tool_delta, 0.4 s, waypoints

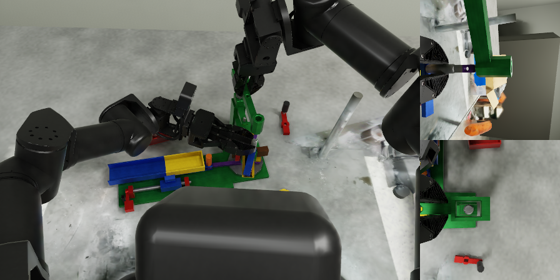R 88 602 593, -5 97 26, 98 1 18, 16. L 101 684 479, 95 16 -28, -28 0 -96, 14. Camera 833, 0 81 59, 100 0 0

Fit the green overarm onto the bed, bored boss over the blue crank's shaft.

R495500511500500500485 L500500500500500500486
